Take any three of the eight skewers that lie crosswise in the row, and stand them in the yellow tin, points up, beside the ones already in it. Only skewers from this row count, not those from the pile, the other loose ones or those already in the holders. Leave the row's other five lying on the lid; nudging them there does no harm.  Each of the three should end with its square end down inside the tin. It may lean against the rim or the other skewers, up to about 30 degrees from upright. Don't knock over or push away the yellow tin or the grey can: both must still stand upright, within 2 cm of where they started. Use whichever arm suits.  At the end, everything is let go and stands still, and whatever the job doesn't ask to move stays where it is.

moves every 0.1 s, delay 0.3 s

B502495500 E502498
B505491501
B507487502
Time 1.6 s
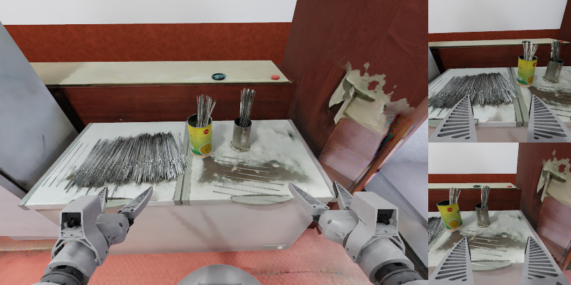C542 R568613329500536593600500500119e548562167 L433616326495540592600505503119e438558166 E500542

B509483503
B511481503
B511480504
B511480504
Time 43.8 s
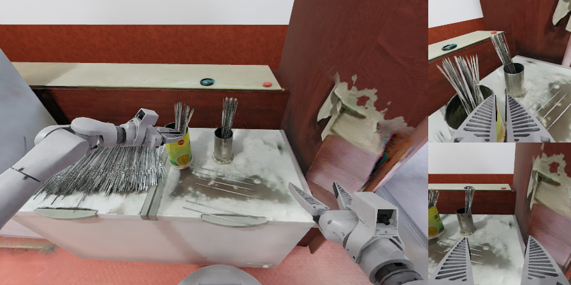C541 R570609329499536593600500500119e550558167 L464619396558556560562518423019e387565265 E500542

L527507486498509510500
L527507488498508510500
L528509488497508510500
L530508489497508509500
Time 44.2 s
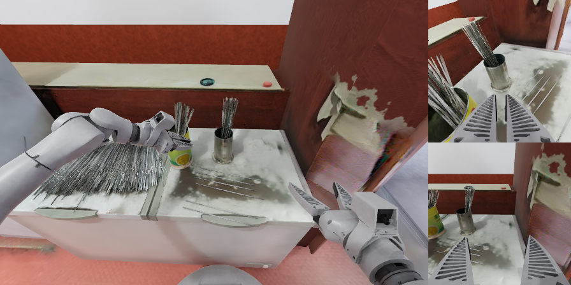C541 R570609329499536593600500500119e550558167 L474624388555568549548522415019e388561273 E500542

L529507491498508508500
L530509490498508508500
L530510490498508508500
L531510491498508508500
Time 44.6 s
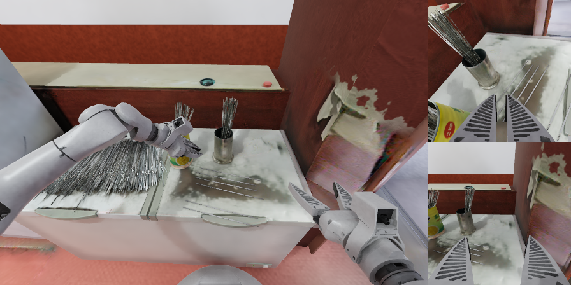C541 R570609329499536593600500500119e550558167 L485631382550578539535523409019e392560284 E500542

L530511492498508508500
L530512493497508509500
L530513493497507509500
L530512495498507508500e534497529
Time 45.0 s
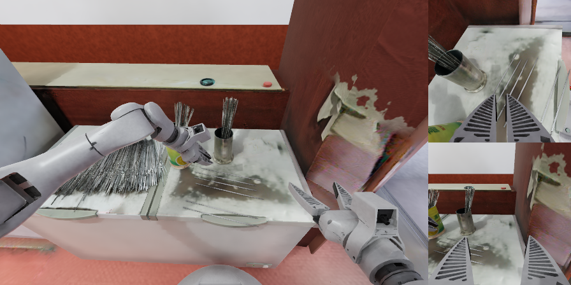C541 R570609329499536593600500500119e550558167 L496638376543585530521522405019e401559295 E500542

L530514493498508508500
L530517491497509509500
L529517493497508509500
L528517495497508509500
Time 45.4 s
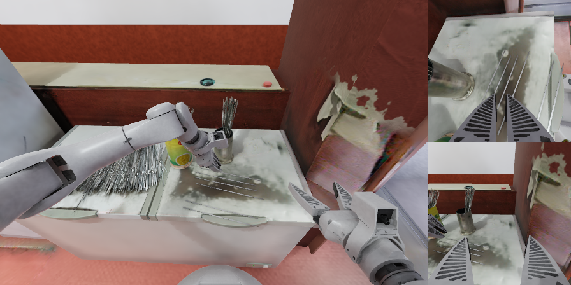C541 R570609329499536593600500500119e550558167 L506646372534592521509520402019e414557306 E500542

L528519493497509509500
L528520494497510509500
L528521493497510509500
L519511497499506505500
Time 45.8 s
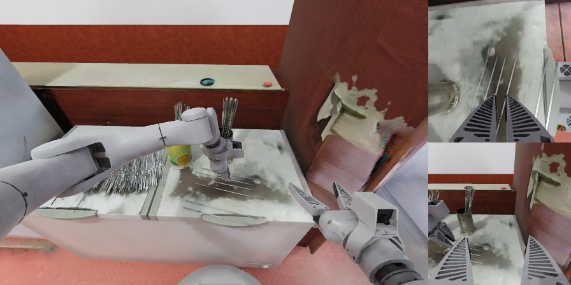C542 R572608327499536593600500501119e553558165 L517656366523597513495514401019e432554312 E500542

L516510497499505505500
L513516496497506507500e540489504
L516515495497507507500e544488502
L513505499499504503500
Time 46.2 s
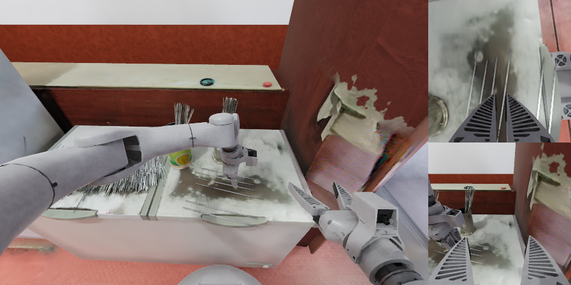C541 R570609329499536593600500500119e550558167 L521663367513599508485510402019e446551318 E500542

L510506497499504502500
L507510495498504503500
L507509495498504504500e527493497
L507506497499503503500e525492497
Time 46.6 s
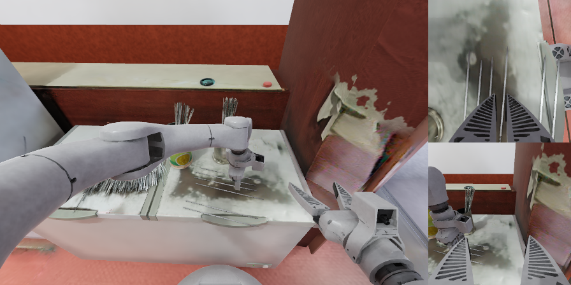C542 R572608327499536593600500501119e553558165 L527668364507600505479506403019e461548316 E500542

L508503500500503502500
L506503500500503502500
L505504497499502501500
L505504497499502501500
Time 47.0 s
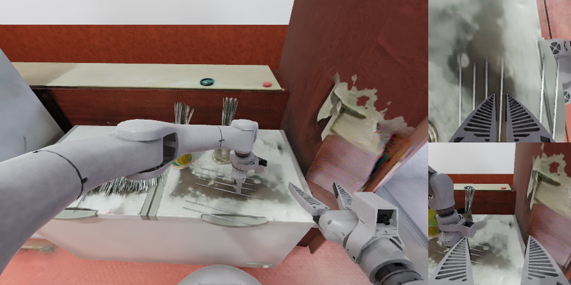C542 R572608327499536593600500501119e553558165 L529671363502600503474503403019e470547315 E500542

L504506497499502502500e519497494
L504505496499502502500e517496495
L505500500
L504499499
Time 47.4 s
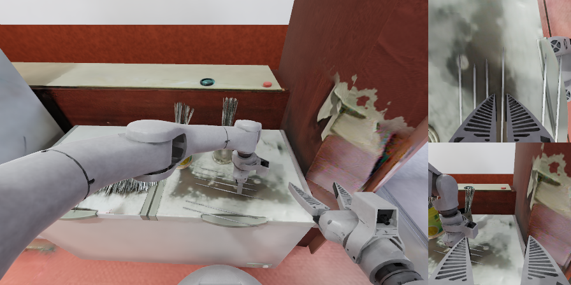C542 R572608327499536593600500501119e553558165 L529674362499600501472501404019e474546313 E500542

L502500498
L502500498
L502500498
L502500498
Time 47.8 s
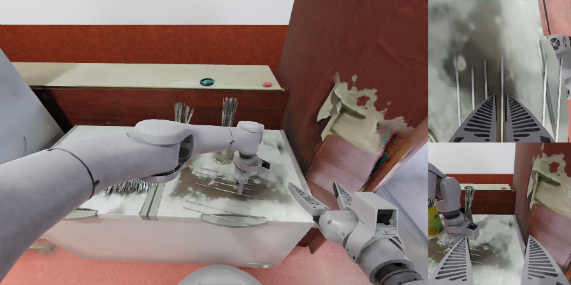C542 R572608327499536593600500501119e553558165 L530673362499600502472501404019e477546313 E500542

hold
hold
hold
hold
L500503500500500500495
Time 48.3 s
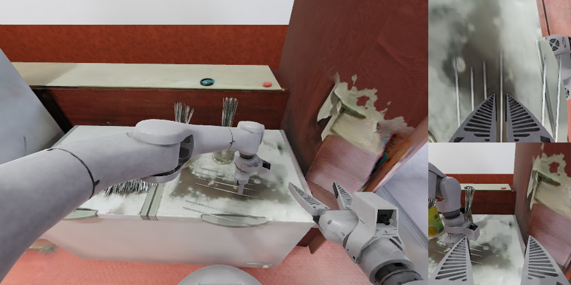C542 R572608327499536593600500501119e553558165 L530673362499600501472501404019e477546312 E500542

L500505500500500500495
L500507499
L500507498
L500506499
L500505499
L500505500
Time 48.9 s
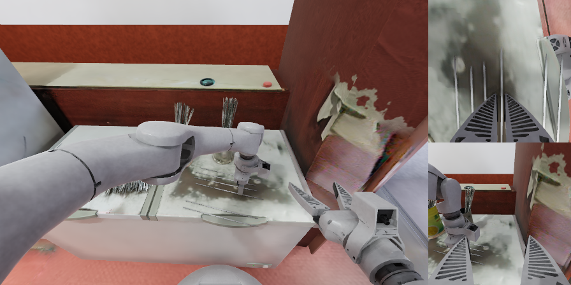C542 R572608327499536593600500501119e553558165 L530675362499600501472501404014e478546312 E500542

L499505500
L499504500
L499503500
L499502501
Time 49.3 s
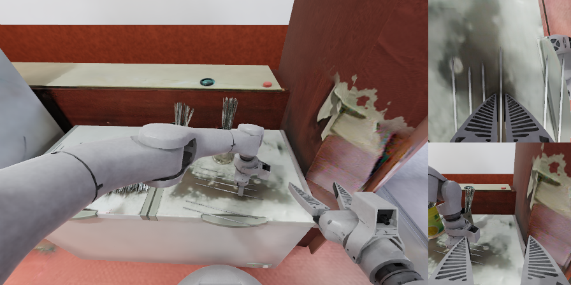C542 R572608327499536593600500501119e553558165 L530676362499600501472501404014e479547311 E500541

L499502501
L499502501
hold
hold
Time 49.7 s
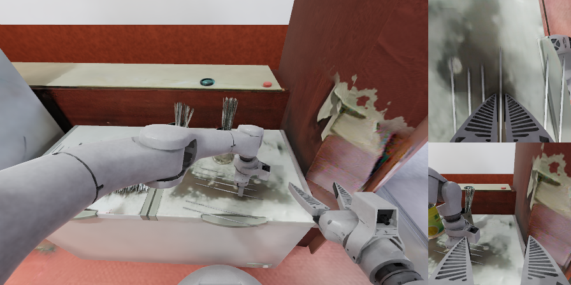C542 R572608327499536593600500501119e553558165 L530677361499600501472501404014e479547311 E500541

L500501500500500500494
L500501500500500500494
L500502501
L500502501
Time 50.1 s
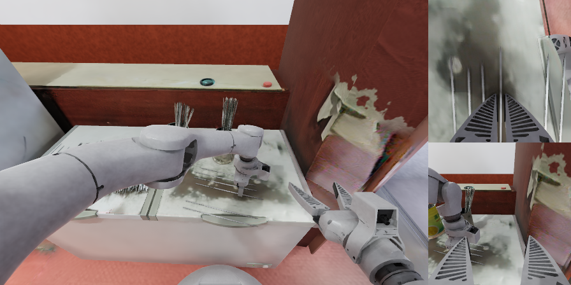C542 R572608327499536593600500501119e553558165 L530677361499600501472500404011e480547311 E500541

L500501501500500500494
L500501501500500500493
hold
hold
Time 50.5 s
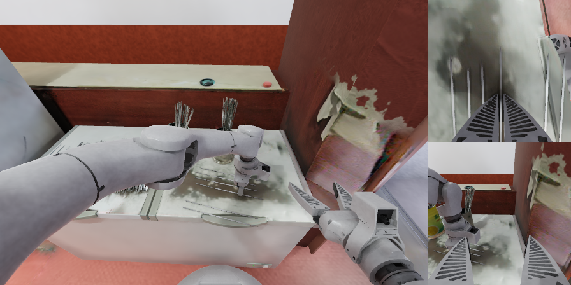C542 R572608327499536593600500501119e553558165 L530677361499600501472500404003e480548311 E500541

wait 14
L501483503501498497497
L503465506502496495497
L499454511503494494497
L499454513503493493497
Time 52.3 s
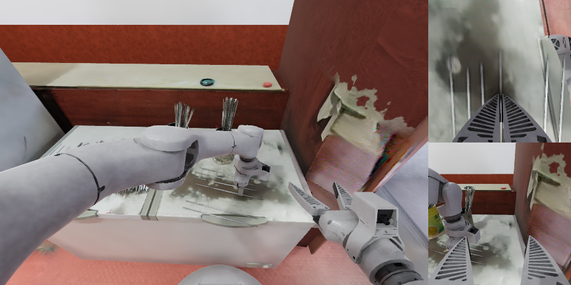C542 R572608327499536593600500501119e553558165 L532676361500600501472501404003e476546312 E500541

L497454513503493492497
L496455514503492492497
L495456515503491492497
L495456516503491491497
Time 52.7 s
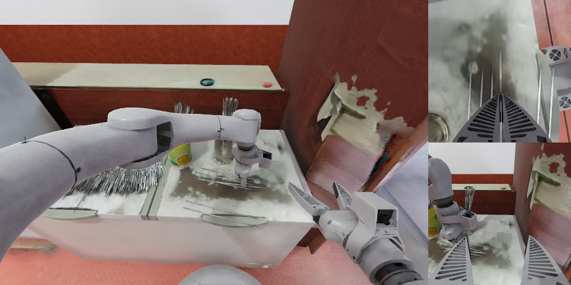C542 R572608327499536593600500501119e553558165 L533658364510599506480508402003e461541318 E500541

L493457516503491490497
L491458517503491490497
L488461516503490489497
L487462515503490489497
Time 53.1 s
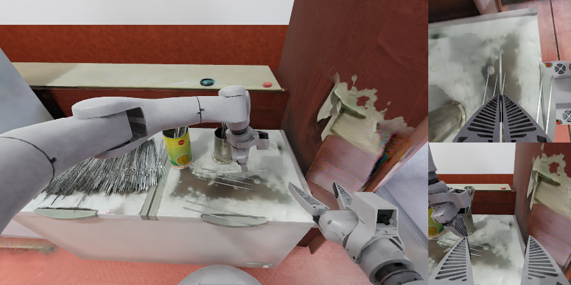C542 R572608327499536593600500501119e553558165 L533639371522597513492515401003e446538319 E500541

L485466514503490490497
L485467514503490489497
L483469514503490489497
L481471513502490489497e469509486
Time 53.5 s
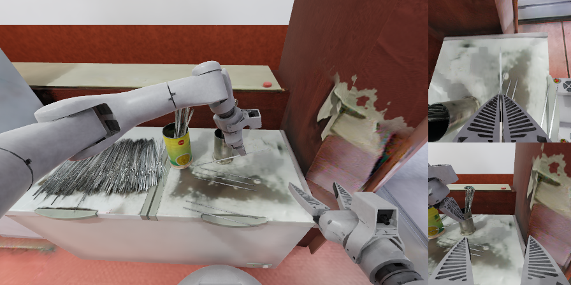C542 R572608327499536593600500501119e553558165 L529622378535591522508521402003e432539317 E500541

L481472512502490489497e470509485
L478471515503490490497
L477474513503491490497
L477476511503491489497
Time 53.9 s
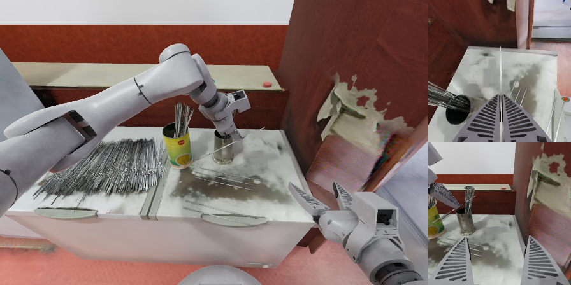C542 R572608327499536593600500501119e553558165 L524607384546583532525523406003e420543311 E500541

L476478511502491489497
L476481510502491490497
L475480510502491489497
L475481508502491489497
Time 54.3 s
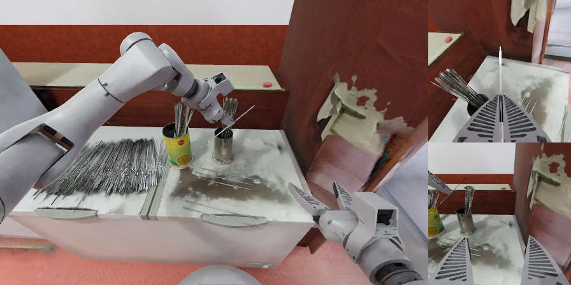C542 R572608327499536593600500501119e553558165 L515594391554572544540523412003e411549304 E500541

L474483509502491489497
L474484508502491489497e484515476
L473484509503491489497e484513474
L469482511503491490497
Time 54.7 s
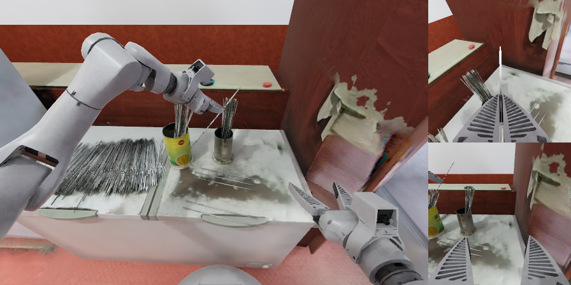C542 R572608327499536593600500501119e552558165 L504583396557561555555520419003e405557295 E500541

L470485509503491489497
L471485509503491489497
L474488507503492489497
L474486508503492489497e493513477
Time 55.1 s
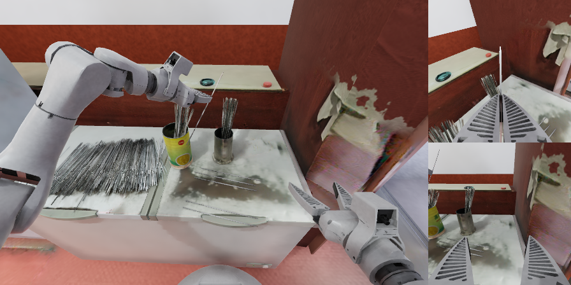C542 R572608327499536593600500501119e552558165 L490573402557547567570514430003e400565284 E500541

L484494504501496492497e492504484
L480495506501495494497
L477491507502494493497
L480491506502495492497
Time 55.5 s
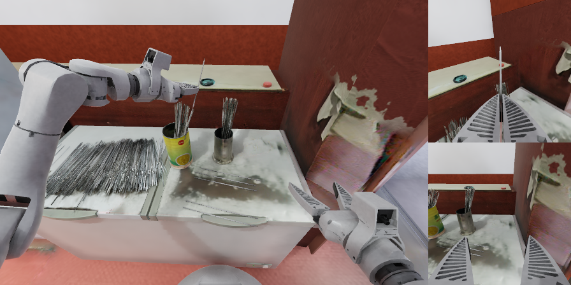C542 R572608327499536593600500501119e552558165 L482569405556537574577508437003e399570277 E500541

L492497502501498495497
L492498502500498496497e496500493
L490495504501497496497e495499493
L486495505501497497497
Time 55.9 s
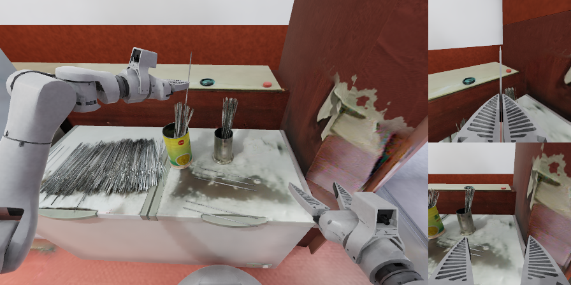C542 R572608327499536593600500501119e552558165 L475566407554531578582504442003e398573273 E500541

L490497503501498497497
L492497502501498497497
L494498501
L495498502500499498497
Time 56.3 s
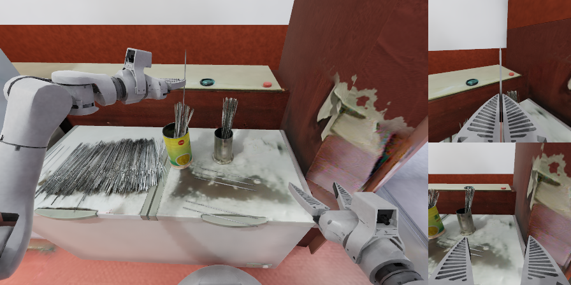C542 R572608327499536593600500501119e552558165 L471564409552527581584501445003e397573270 E500541

L496497502
L496497501500499498497
L495496501501499497497
L497498501
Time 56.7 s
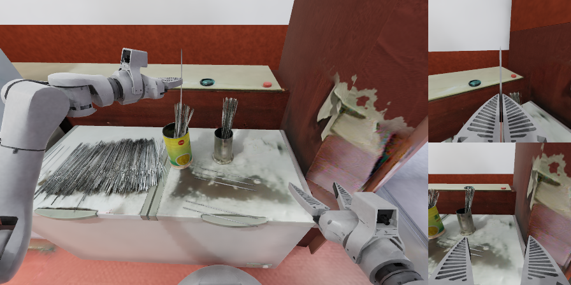C542 R572608327499536593600500501119e552558165 L469563409552526582585499447003e397574269 E500541

hold
hold
hold
hold
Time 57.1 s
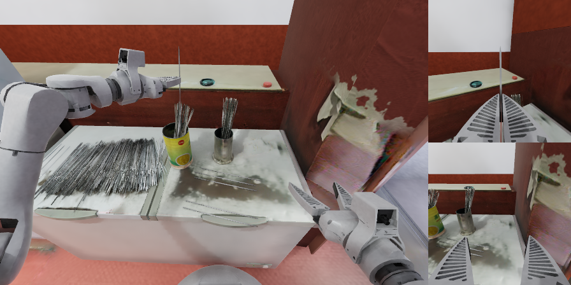C542 R572608327499536593600500501119e552558165 L467562410551524582585498448003e397575269 E500541

L493502513
L487504526
L482504532
L483512525
L485524517
L488531512
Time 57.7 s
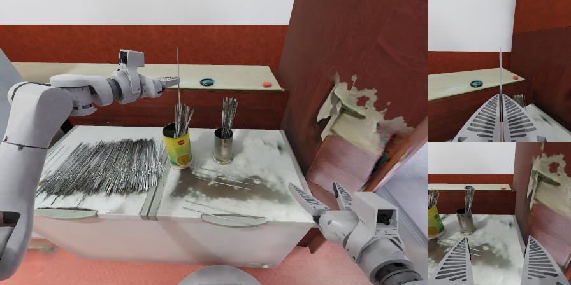C542 R572608327499536593600500501119e552558165 L464565417552524582585497447003e397573271 E500541

L491536503
L493537496
L495540493
L496541492
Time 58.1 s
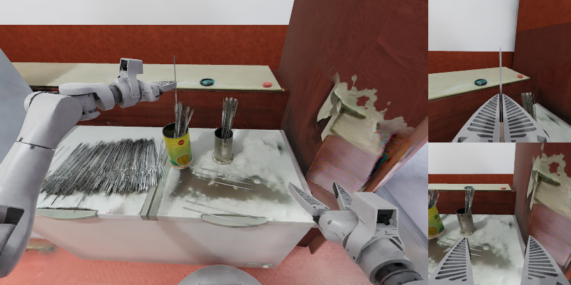C542 R572608327499536593600500501119e552558165 L459574422552523583585498448003e397573271 E500541

L498541491
L499541491
L498541491
L498540491
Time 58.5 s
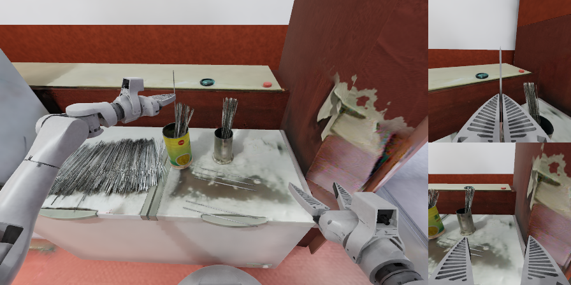C542 R572608327499536593600500501119e552558165 L457588419551523583585498448003e397577266 E500541

L498537491
L500525494
L500521495
L500519496
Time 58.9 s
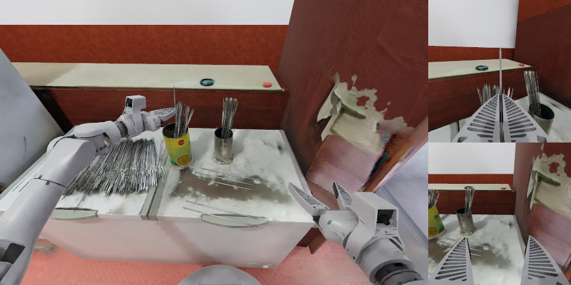C542 R572608327499536593600500501119e552558165 L456604416551524583585498448003e399580261 E500541

L500520495
L500516496
L500514497
L500511498
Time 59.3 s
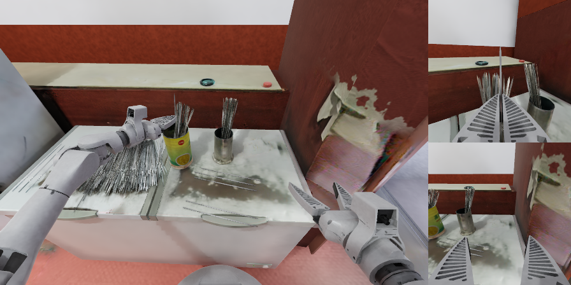C542 R572608327499536593600500501119e552558165 L455609415551523583585498448003e400582260 E500541

L501509498
L501508498
L501508498
L501508498
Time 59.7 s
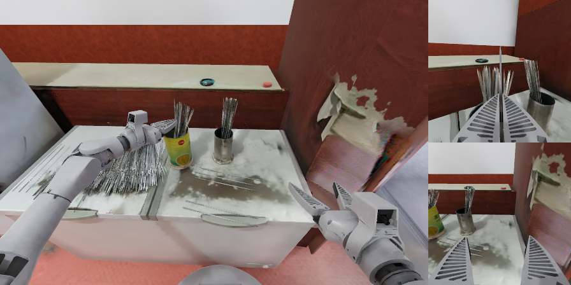C542 R572608327499536593600500501119e552558165 L455613414551524583585498448003e400583259 E500541

L501508498
L502506498
L502504499
L502503499
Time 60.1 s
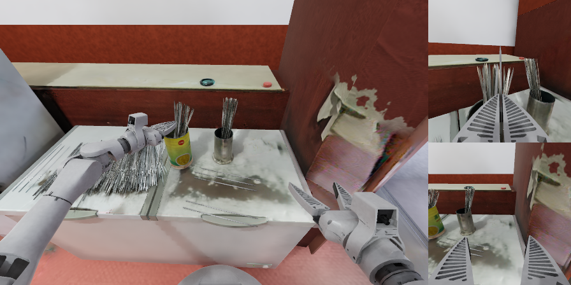C542 R572608327499536593600500501119e552558165 L455615413551524583585498448003e400583258 E500541

L501502500
L501502500
L501502500
hold
hold
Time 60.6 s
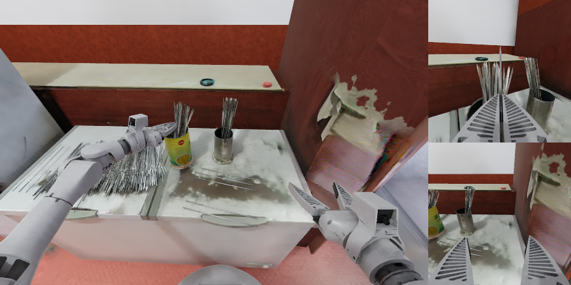C542 R572608327499536593600500501119e552558165 L455616413551524582585497448003e401583258 E500541

hold
L500500500500500500518
L500500500500500500518
L500500500500500500514
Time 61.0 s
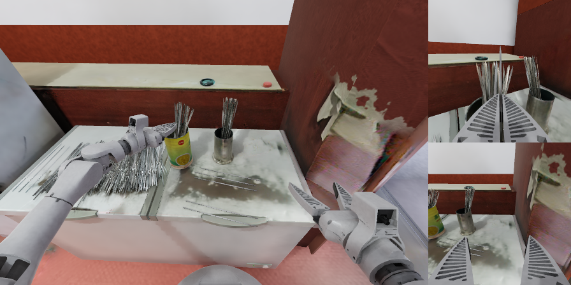C542 R572608327499536593600500501119e552558165 L455616413551524582585498448003e401583258 E500541

hold
hold
hold
hold
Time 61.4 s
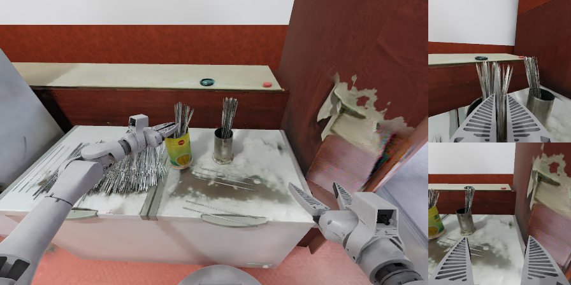C542 R572608327499536593600500501119e552558165 L455616413551524582585498448019e400583258 E500541

L493492489
L486485478
L483487474
L491497481
L488485477
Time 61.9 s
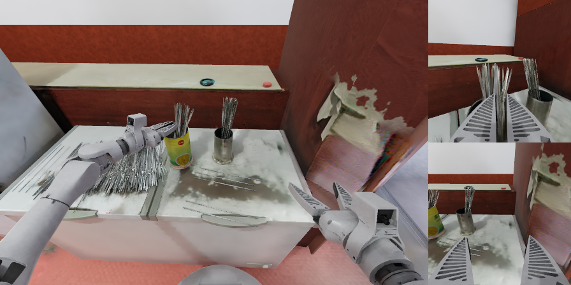C542 R572608327499536593600500501119e552558165 L452612410551523583585498448019e399582255 E500541

L481469468
L488482476
L500503489
L501505497
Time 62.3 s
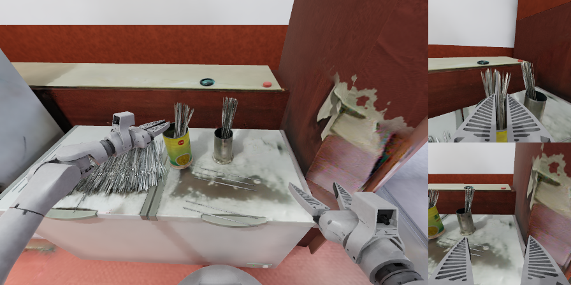C542 R572608327499536593600500501119e553558165 L445602400551522583586498448019e395579246 E500541

L501502499
L501502499
hold
hold
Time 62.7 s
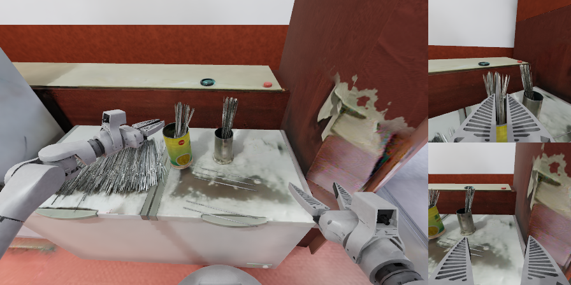C542 R572608327499536593600500501119e552558165 L445602398551524583585498448019e393577242 E500541

hold
hold
hold
hold
hold
